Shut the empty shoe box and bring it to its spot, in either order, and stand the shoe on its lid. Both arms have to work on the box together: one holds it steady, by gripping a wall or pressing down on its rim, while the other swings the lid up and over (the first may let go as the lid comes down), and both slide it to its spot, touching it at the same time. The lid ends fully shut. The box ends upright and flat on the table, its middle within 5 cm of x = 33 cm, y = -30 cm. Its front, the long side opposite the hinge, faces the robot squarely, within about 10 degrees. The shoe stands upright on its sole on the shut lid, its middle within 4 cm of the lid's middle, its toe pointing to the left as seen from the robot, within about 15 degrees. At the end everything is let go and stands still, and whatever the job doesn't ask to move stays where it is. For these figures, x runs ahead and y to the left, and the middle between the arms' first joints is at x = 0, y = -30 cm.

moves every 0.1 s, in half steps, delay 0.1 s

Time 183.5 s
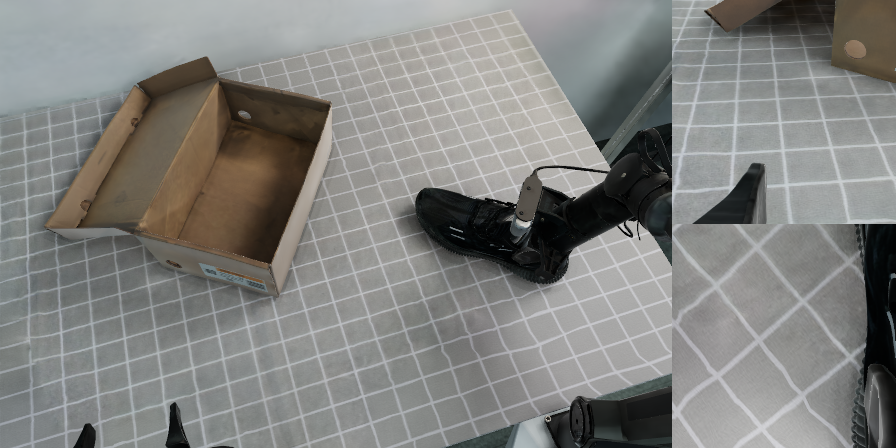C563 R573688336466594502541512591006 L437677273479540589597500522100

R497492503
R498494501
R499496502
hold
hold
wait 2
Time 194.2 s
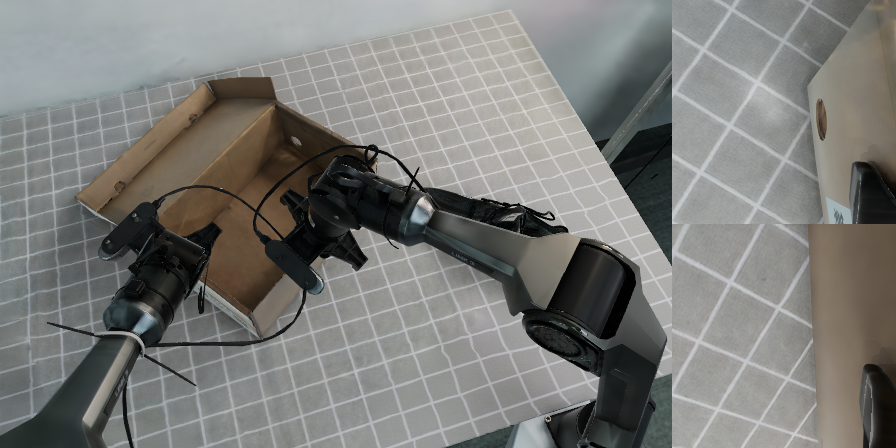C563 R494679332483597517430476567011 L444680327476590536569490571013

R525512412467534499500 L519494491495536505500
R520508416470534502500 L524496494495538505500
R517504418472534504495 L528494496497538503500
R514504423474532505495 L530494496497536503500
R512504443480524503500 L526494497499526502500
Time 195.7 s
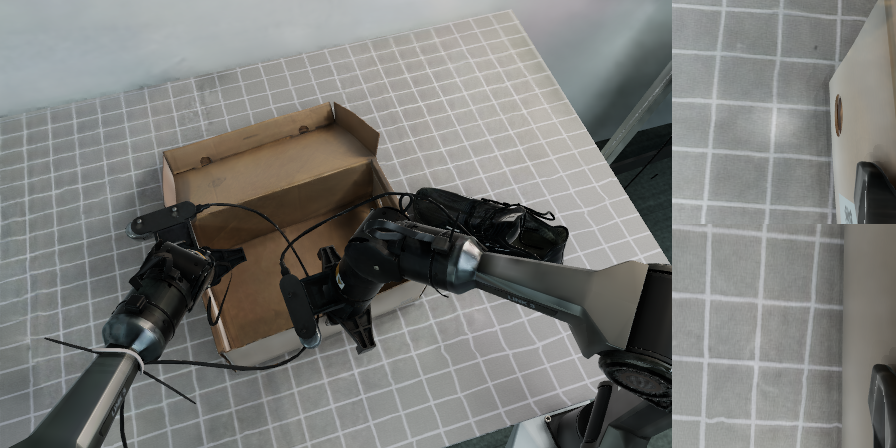C563 R500680307476597496465495593003 L451680325484591539594501535010

R500506477489510501498 L512500493498508499500
R501506484492506500499 L510500494
R501506488494504498499 L509498496
R501506490494504498499 L509498496
R501506490494504498499 L509498496
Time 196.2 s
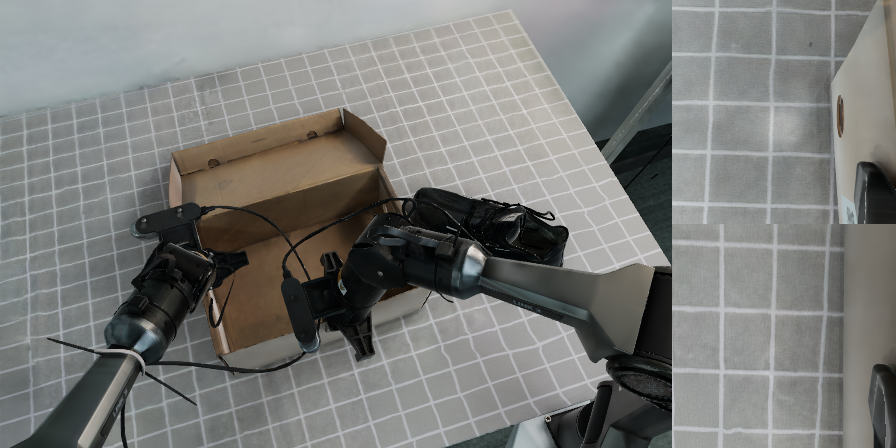C563 R500680305475597495468497595003 L452680325484591539595503532010

R501504490 L507496498
R500504492 L507496498
R502504494 L507496498
R501504496 L506496500
R501504496 L506496500
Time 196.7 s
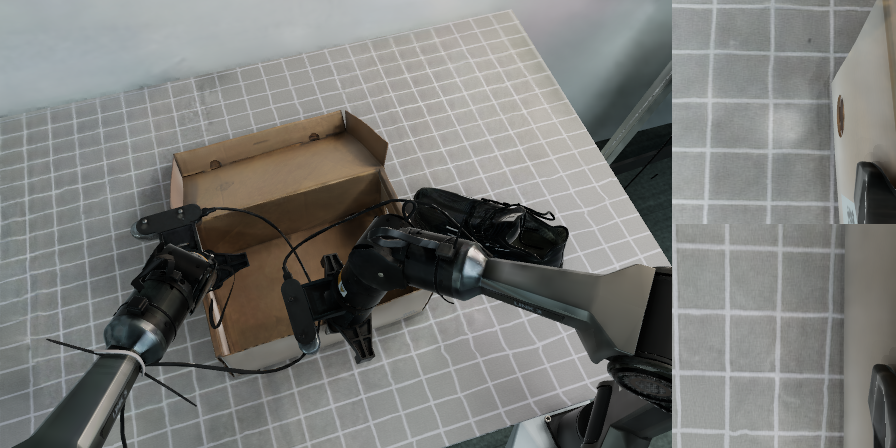C563 R500680304475597494469498595003 L452680324485591538595503531010

R501504496 L504496501
R501504498 L504496501501500498527
R501504498 L504496501501500498527
R501504498 L498498501500498500516
R501504498 L489500503
L489500503
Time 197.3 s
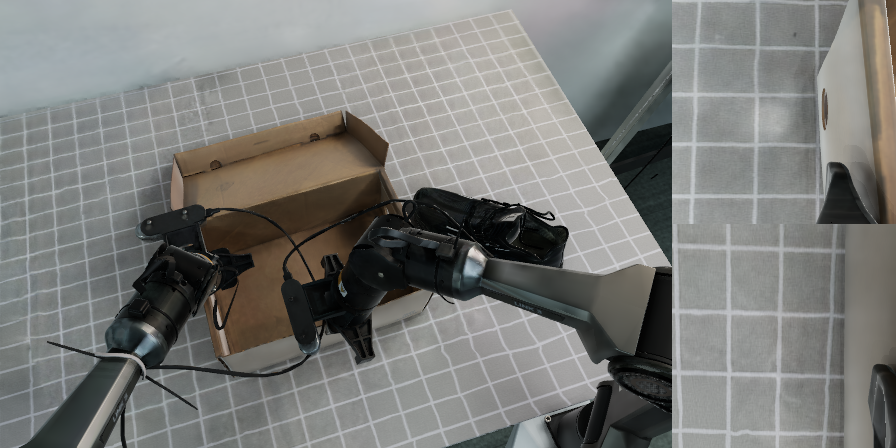C563 R500680304475597494469498595003 L454680324487591539595501530036

L489500503
L489502503
L491472502
L494444498
L497430497
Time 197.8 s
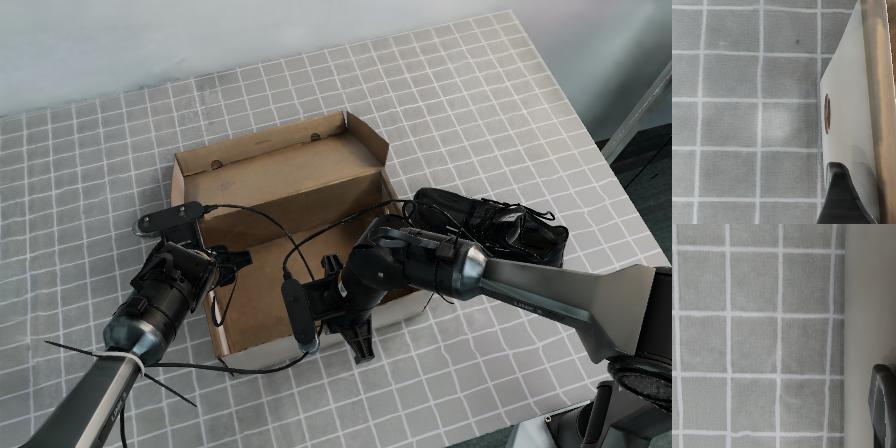C563 R500680304475597494469498595003 L453676325486591539595502531036

L494446490504504485500
L492468483509506467500
L485480494510500457500
L483482508510496451500
L484484527504492451500
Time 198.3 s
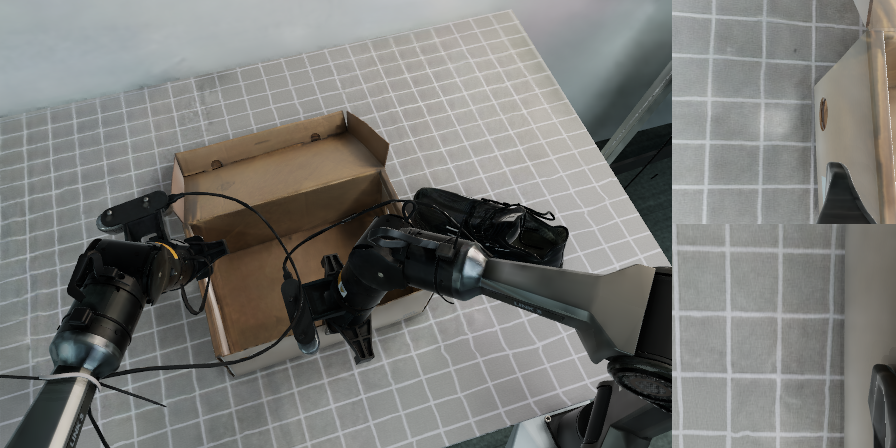C563 R500680304475597494469498595003 L449668323502591541593483532036

L485482539500492450500
L487490544496496449517
L493502538490500447517
L499508531492504448521
L503506526496506447513
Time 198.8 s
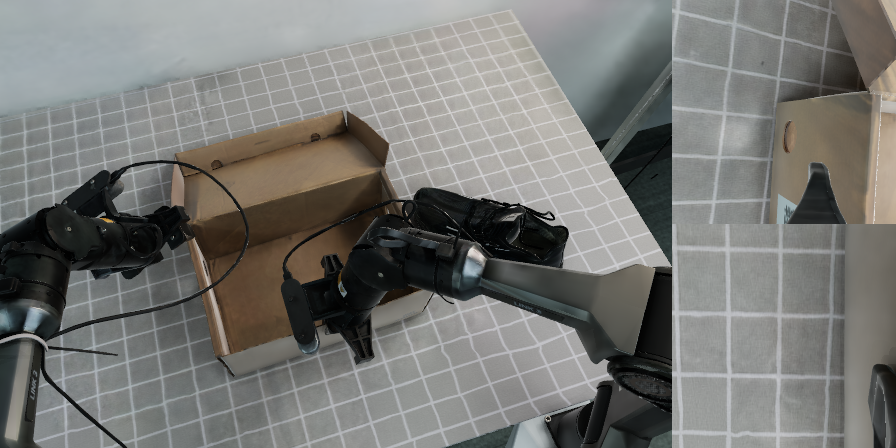C563 R500680304475597494469498595003 L445666331531586540580454538057

L505504520505506447519
L504502516510504449514
L501500513518500451520
L498500508522496452513
L492504506525490455519
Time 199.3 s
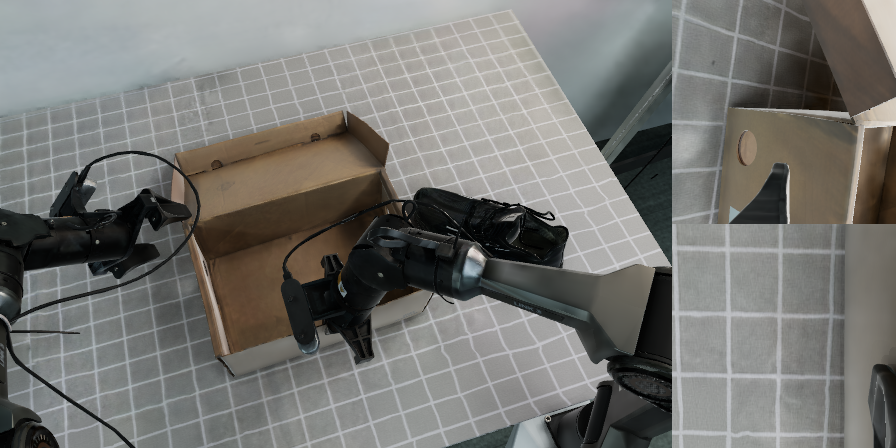C563 R500680304475597494469498595003 L443666334556569547560428534087

L486504506529486458513
L478508510527478462507
L471510513527474464500
L466520524522470465500
L459528534519466464500
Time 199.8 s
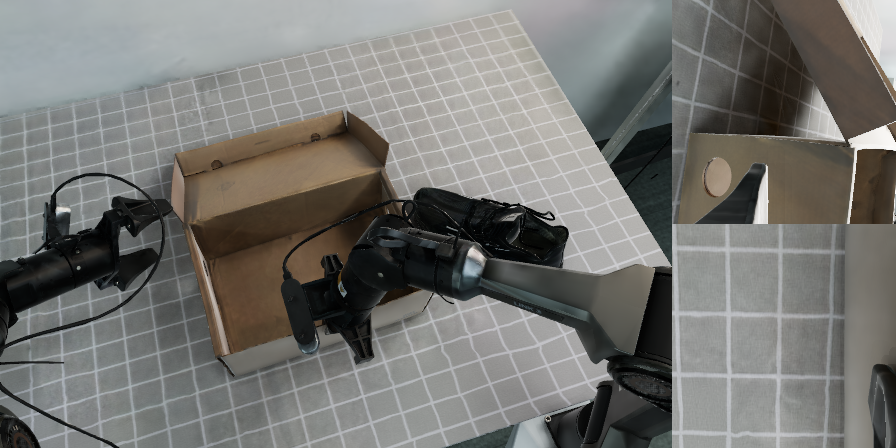C563 R500680304475597494469498595003 L438667336562546564538412527099

L464538552510472463500
L471542565504480464500
L477540566501488467500
L482536572497492472500
L489534576494496476500
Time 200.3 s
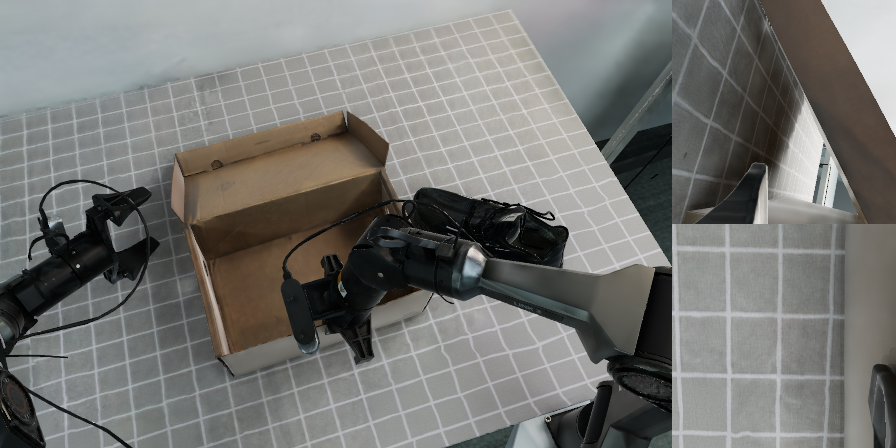C563 R500680304475597494469498595003 L431676346558531575513405528099

L490536578492498477500
L494526557493500481500
L519514543498504487500
L541502532500506492500
L554498530501508496500
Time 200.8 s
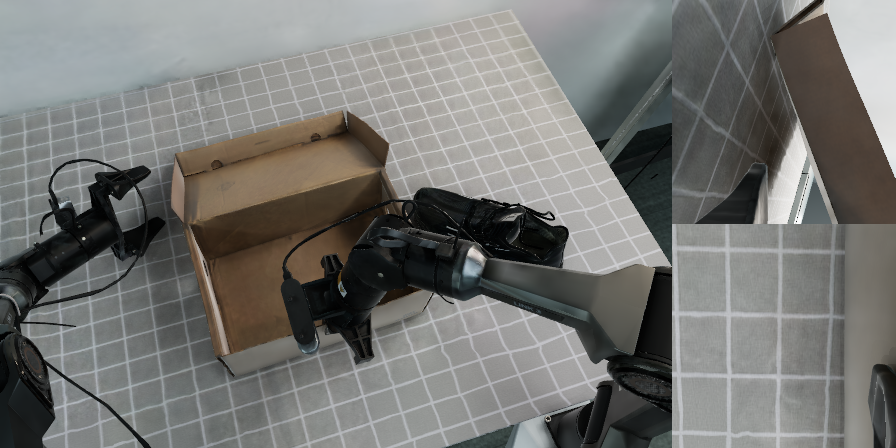C563 R500680304475597494469498595003 L430681359561527574504405532099

L540500522499506496500
L530502519
L524504517499502496500
L524504517
L522504517
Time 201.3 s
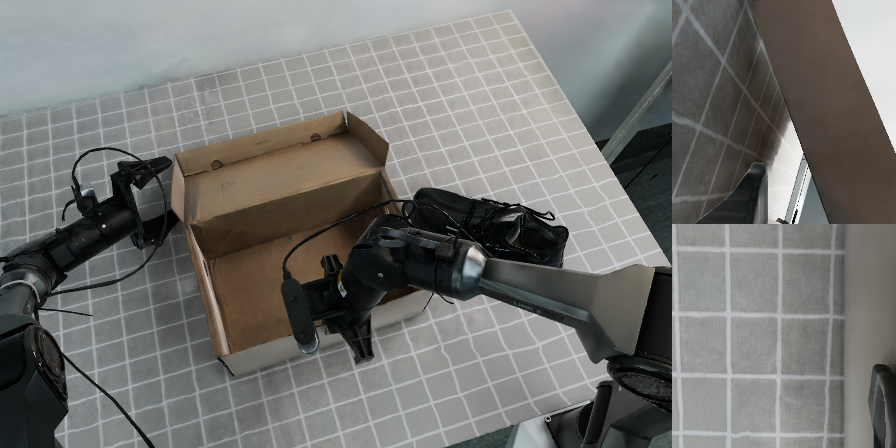C563 R500680304475597494469498595003 L437680362565527571504405532099

L520502516499502498500
L518504516
L517504515
L520506512499502498500
L514506508
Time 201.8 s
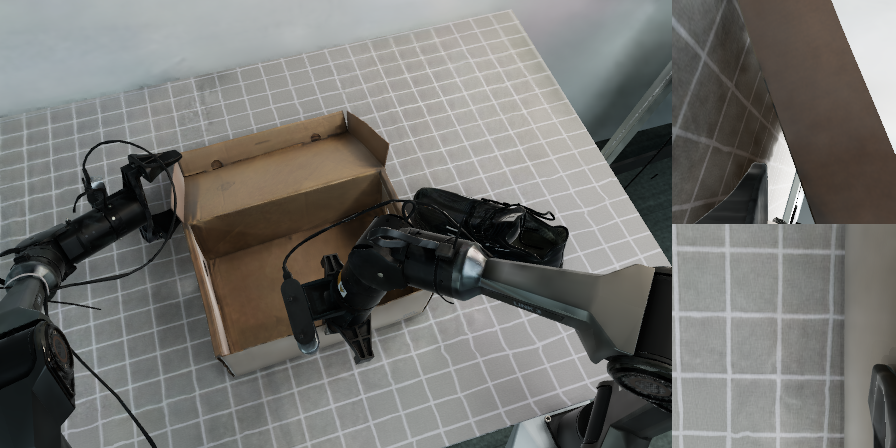C563 R500680304475597494469498595003 L440680365566527570505405532099

L509506507
L505506504
L505508504
L506508502
L506508502
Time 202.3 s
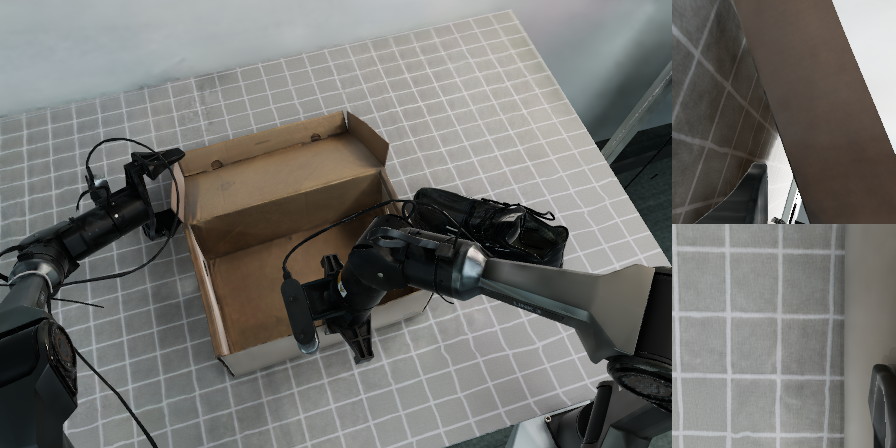C563 R500680304475597494469498595003 L441680365567526570504405532099

L504504501
L503502503
hold
hold
hold
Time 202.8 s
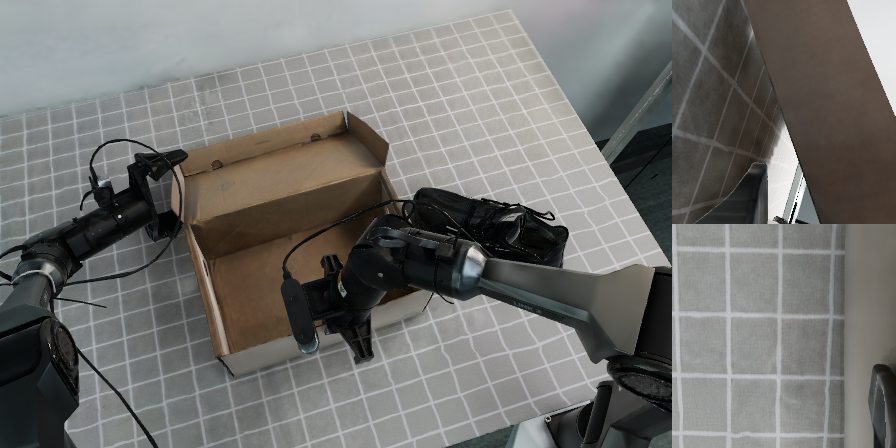C563 R500680304475597494469498595003 L442681366567527570504405532099

hold
hold
L500470506512502510495
L501440513522506519495
L500434515523508521500
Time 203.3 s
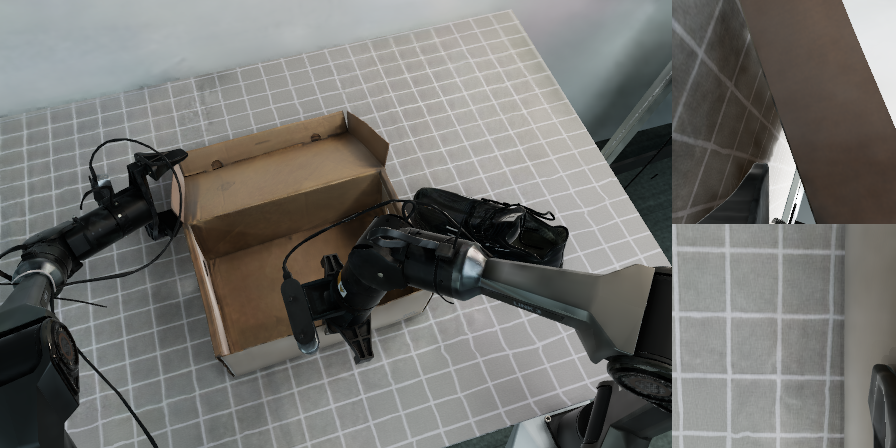C563 R500680304475597494469498595003 L441679367566526570506405529096

L497416518528510525490
L495408519533512530490
L496426513528510525495
L500424506530510527490
L502420499533512530491
